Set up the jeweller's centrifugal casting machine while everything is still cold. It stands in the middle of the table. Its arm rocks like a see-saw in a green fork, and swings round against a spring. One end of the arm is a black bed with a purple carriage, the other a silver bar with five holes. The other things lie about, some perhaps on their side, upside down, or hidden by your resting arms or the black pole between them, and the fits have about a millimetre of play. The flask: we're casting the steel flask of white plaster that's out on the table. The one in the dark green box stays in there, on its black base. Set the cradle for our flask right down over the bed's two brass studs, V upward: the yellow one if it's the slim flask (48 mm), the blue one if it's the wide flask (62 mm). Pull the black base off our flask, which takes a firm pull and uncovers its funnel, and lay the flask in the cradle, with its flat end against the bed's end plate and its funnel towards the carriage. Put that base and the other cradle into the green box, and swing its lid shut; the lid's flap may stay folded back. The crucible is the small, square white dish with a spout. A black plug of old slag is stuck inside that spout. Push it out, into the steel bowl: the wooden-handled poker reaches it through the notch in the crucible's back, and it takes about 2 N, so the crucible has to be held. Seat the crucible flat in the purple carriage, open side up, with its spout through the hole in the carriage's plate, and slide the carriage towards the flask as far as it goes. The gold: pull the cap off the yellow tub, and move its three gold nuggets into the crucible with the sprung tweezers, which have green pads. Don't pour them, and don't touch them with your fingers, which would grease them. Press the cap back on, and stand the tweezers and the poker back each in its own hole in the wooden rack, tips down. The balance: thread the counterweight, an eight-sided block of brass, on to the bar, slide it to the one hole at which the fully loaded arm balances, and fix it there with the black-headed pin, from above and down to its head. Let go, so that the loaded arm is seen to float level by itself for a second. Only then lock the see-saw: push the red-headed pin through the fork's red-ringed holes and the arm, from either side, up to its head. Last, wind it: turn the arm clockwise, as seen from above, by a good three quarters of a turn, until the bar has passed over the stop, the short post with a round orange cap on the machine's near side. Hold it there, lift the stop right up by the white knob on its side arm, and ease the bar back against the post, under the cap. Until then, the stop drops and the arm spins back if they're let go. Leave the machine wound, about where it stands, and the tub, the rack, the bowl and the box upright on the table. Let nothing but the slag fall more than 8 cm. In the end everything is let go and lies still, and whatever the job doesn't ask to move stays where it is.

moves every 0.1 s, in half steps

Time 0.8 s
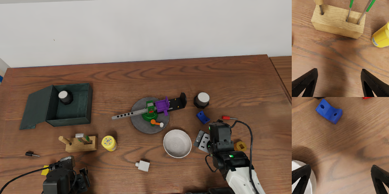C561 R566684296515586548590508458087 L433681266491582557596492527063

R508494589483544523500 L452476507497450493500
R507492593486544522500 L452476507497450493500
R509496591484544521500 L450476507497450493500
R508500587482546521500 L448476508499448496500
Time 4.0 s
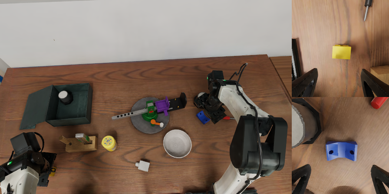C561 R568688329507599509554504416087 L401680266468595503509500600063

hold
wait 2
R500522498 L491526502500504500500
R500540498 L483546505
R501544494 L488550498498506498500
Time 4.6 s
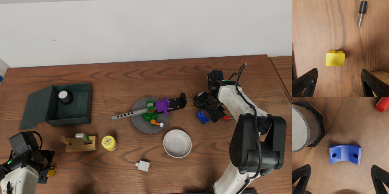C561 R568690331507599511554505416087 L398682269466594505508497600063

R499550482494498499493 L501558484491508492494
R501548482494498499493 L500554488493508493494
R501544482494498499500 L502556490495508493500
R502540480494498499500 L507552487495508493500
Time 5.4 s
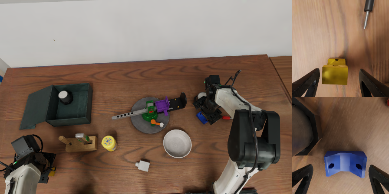C561 R568698331507599511554505416081 L395690269465594505510499599057

R502532480494498499500 L510538488496504491500
R503532482 L508538489497504493500
R503528482 L510534488497504493500
R501522482 L515528486495506493500
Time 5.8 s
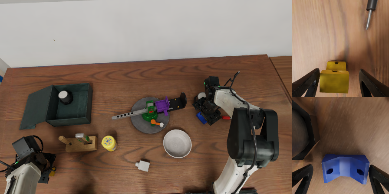C561 R569700331507599510553505416081 L394693269466594505510499599057

R502518480 L515524486496504491500
R499516482 L514520488497504493500
R501516482 L514520488497504493500
R501516482 L514518490499504494500
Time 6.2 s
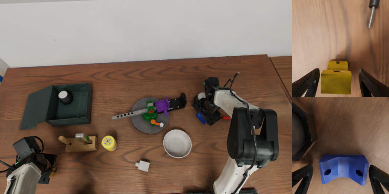C561 R569701330507599510554504416081 L395694268467594504511500599057

R501512486 L512514492499504494500
R501506492 L507508497
R501502496 L504504499
hold
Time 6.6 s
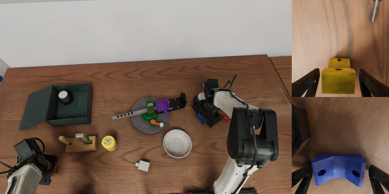C561 R569702328507599508554503416081 L396696267469595504512500599057

hold
hold
hold
R502498500500500500467 L498498502500500502467
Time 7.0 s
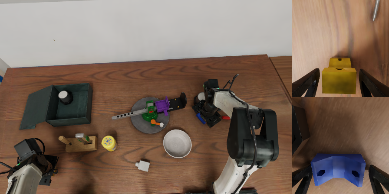C561 R569702328507599508554503416072 L396696267469595504513500599049

R502498500500500500467 L498496502502498502467
R502498500500500500485 L498496502500498502485
R502498500500500500489 L498498502500498502490
R502498500500500500489 L498496502500500502490
R502498500500500500489 L498496502500500502490
hold
L498496502
hold
L496498499
L496496499
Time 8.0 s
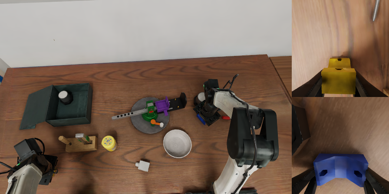C561 R569702328507599508555503416060 L396696267469595504512500599036

L498498500
hold
hold
R496464501 L499466508502502500490
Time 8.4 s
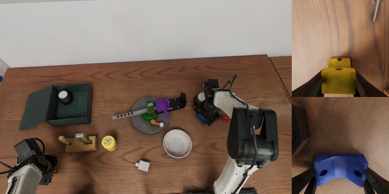C561 R569702328507599507555502416060 L396696266469595503512501599036

R490430498 L499434514502506500490
R476396498506504501490 L488412555506518503490
R461368511516506501490 L476406593509532506490
R450358509518510501490 L477416610506544503490
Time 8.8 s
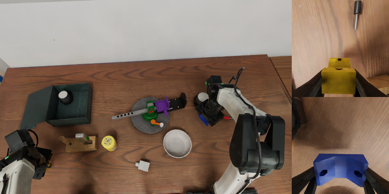C561 R567690323507600502553498415060 L394682274468594507520500598036

R438362503516510503490 L484428609500550498490
R436368496516512503490 L489432612499552496490
R436370494515514505490 L491432614499554496490
R425382500515518507490 L492432617501556496490
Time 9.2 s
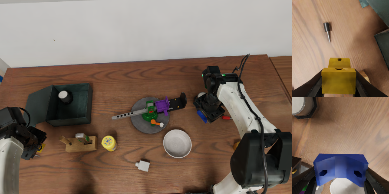C561 R559671320507600502550499413060 L390670290470595513541501591036

R417396507515522507490 L493432615501556496490
R405430519512526510490 L500444608501554496490
R399458528508528512490 L506456601501552496490
R409480530504528511490 L511472583499546496490
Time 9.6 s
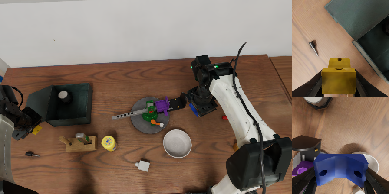C561 R547660323506600507542504409060 L388660305474595519561501579036

R417506541498528510490 L517480581499544496490
R425516553498528510490 L523486584501544496490
R433516553500524510490 L524490578501540496490
R441522552498520510490 L532498581499542496490
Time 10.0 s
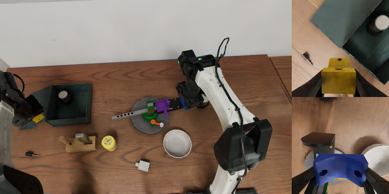C561 R539663331505600505530504405060 L389657316477595523574502567036

R446526559500518510490 L539504585499546496490
R452524552500514510490 L537508576501540494490
R463532536499512508490 L545518574499542494490
R472534527500510508490 L549522576499542494490
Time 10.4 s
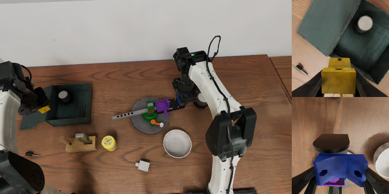C561 R536669339504600503524502403060 L393658327482595526585502553036

R478530522501506506490 L549522574499540494490
R483536517501504506490 L553528575501542494490
R488544510499504506490 L554528579501542494490
R492546500497502506490 L551524575501540496490
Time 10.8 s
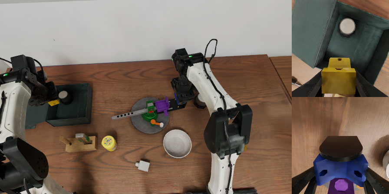C561 R535673342503600506522505403060 L399662337487595527593502537036

R493538493495502505490 L554526579501542496490
R491524494495502503490 L553526575501540494490
R489514494 L552526571501538494490
R489512496 L542522549501530494490
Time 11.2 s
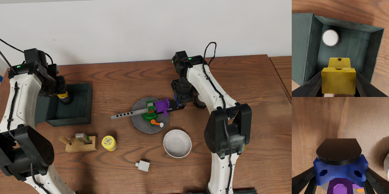C561 R535675342502600505522504403060 L404664346491595529597502523036

R489512496 L537520542501528494490
R489512496 L535516541501524494490
R489510496 L537516543501524494490
R491508496 L538520536499522494490
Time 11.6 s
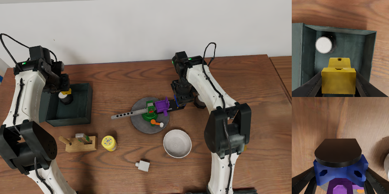C561 R535676342502600504521504402060 L407666351494595530599502513036

R492506499 L535520531499520494490
R496504499 L531518528499518494490
L529516528499518494490
L529516528499518494490
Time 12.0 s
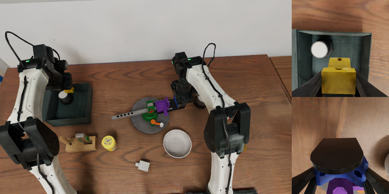C561 R535677341501600504520503402060 L409667354495595530600503508036

L529516528499518494490
L528516524499516494490
L525514517501512494490
L524514513501510494490
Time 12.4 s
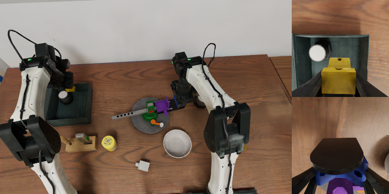C561 R535677341501600504520503402060 L410668356496595530600503504036

L522514512500510492490
L522514510500508492490
L522514510499508494490
L519512510499506494490
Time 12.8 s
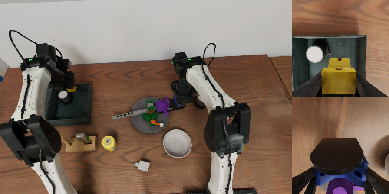C561 R535677341501600504520503402060 L411669356498595530600501502036

L513508508501506496490
L505502505
hold
hold
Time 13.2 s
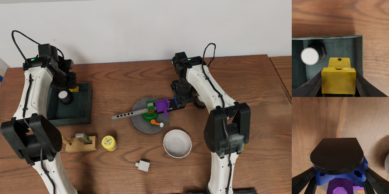C561 R535677341501600504520503402060 L413670357501596530600499500036

L498498502
hold
hold
hold
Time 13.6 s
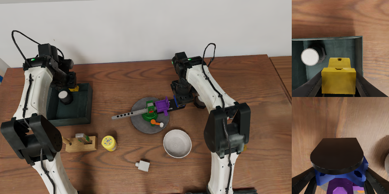C561 R535677341501600504520503402060 L413669357501595530600499500036

hold
L498528498
L498558498
L501566486494498499490
R498502500500498502490 L502568480492498499490
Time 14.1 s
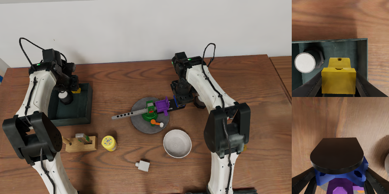C561 R535677342501600504521503402060 L413677359500595532600500500036

R496506501 L501562486
R494506501 L501558482494498499490
R494508499 L502552480492498499490
R494508499500496502490 L501546486
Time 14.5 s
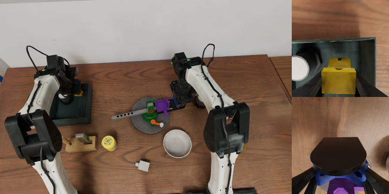C561 R534678342501600504521504402060 L413685359500595533600500500036

R496508499 L501548486494498499490
R496506499 L501550482492498499490
R496504499 L501548482492498499490
R496504499 L501546482490498498490
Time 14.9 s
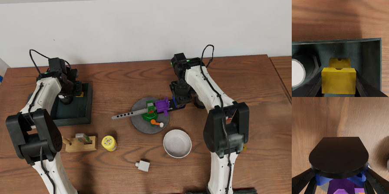C561 R534679342500600504521504402060 L412688359500594534600500500036

R496506499498496502490 L501546482490498498490
R496508499 L501546482490498498490
R496508499 L501546482492498499490
R496504499500496502490 L501544482492498499490
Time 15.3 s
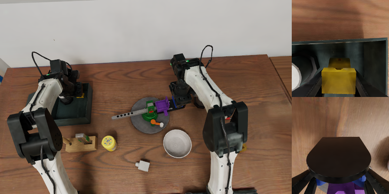C561 R533680342500600503522503402060 L412691359500594534600500500036

R496502499 L502540480490498498490
L502534480490498498490
L501530482492498499490
L501528482492498499490
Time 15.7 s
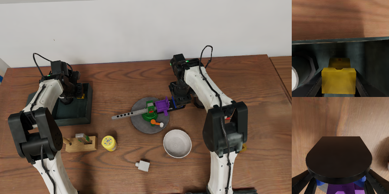C561 R533680342500600503522503403060 L412692359500594534600500500036

L501526482492498499490
L501526482492498499490
L501520486492498499490
L500514490
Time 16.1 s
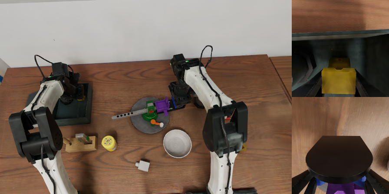C561 R533680342499600503523503403060 L413695358501595531600499500036

L499508494
L499502496
hold
hold
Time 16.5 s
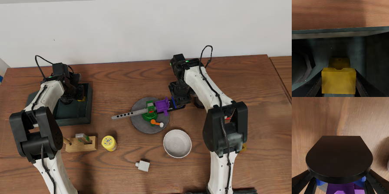C561 R533680342499600503523503403060 L413695357501595530600499500036

hold
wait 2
R500504500
R500508500
R500512500
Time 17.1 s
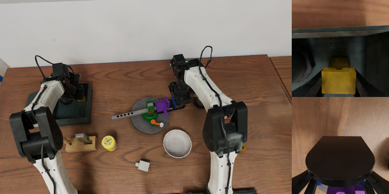C561 R533681342499600504523504403060 L413695357501595530600499500036

R500514498
R500516498
R498516498
R498514498
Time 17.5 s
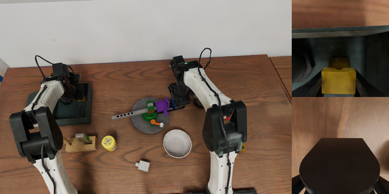C561 R533683342499600504523504403060 L413695357501595530600499500036

R498514498
R500516498
R500516498
R500516498
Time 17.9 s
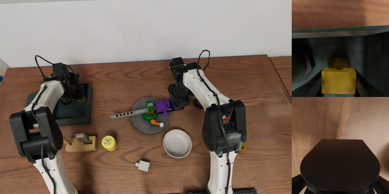C561 R532685342499600504524504403060 L413695357501595530600499500036

R500516498
R500510498
R500506498
hold
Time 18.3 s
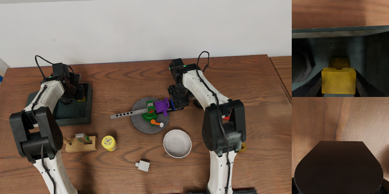C561 R532686342499600504524504403060 L413695357501595530600499500036

hold
R502492500
R502480500
R504470501
R505458505
R502450513
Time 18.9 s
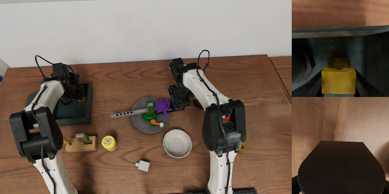C561 R533685341501600502524502403060 L413695357501595530600499500036

R504446513
R502446513505500505490
R500444512505500505490
R496460511505498505490
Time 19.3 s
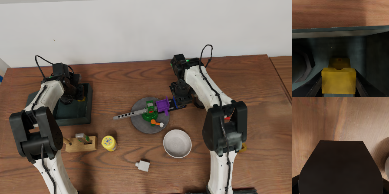C561 R535680341502600502523501403060 L413695357501595530600499500036

R494476511505498505490
R499488508
R499494508
R499494506
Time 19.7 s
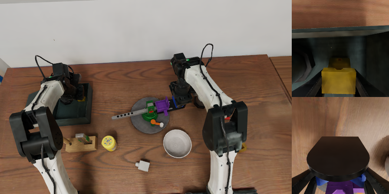C561 R534679342500600502524502403060 L413695357501595530600499500036

R501494504
R502494502
R502494502
R502494502
R502494502
R502494502
R502494502
R502494502
R502494502
R502494502
R502494502
R502494502
R502494502
R502494502
R500494502
R500494502
R500494502
R500494502
R500494502
R500494502
R500494502
R500494502
R500494502
R500496502
R498500502
R498506502
R498506502
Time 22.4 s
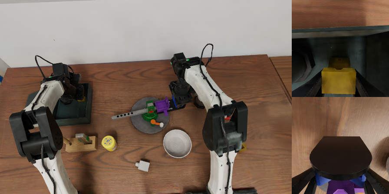C561 R533679342499600503524503403060 L413695357501595530600499500036

R500506500
R500506498
R500506498
R500506498
R500506498
R501506496
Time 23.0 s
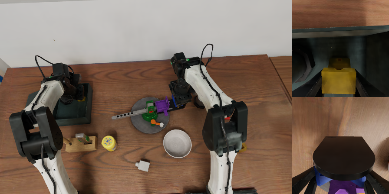C561 R533679343499600504524504403060 L413695357501595530600499500036

R501506494
R501506494
R501504494
R501502496
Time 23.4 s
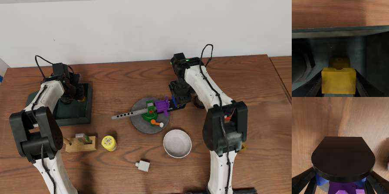C561 R533679342499600503524504403060 L413695357501595530600499500036

R501502496
R501502496
hold
hold
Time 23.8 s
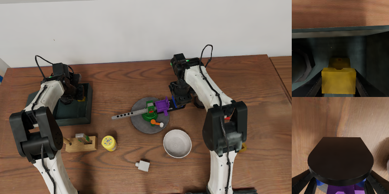C561 R533680342499600503524503403060 L413695357501595530600499500036

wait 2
R500502500
R498508500
R498512500
R498514500
R498514500
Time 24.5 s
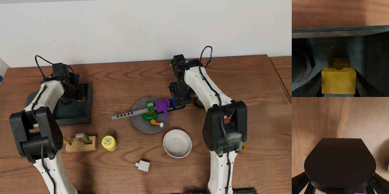C561 R533681342499600503524503403060 L413695357501595530600499500036

R496514499
R496516499
R496516499
R496518499
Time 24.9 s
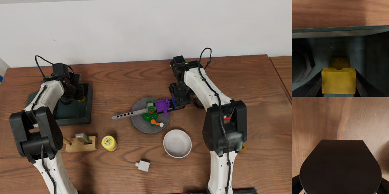C561 R533683342499600504524504403060 L413695357501595530600499500036

R496518497
R494520497
R494520497
R494516497
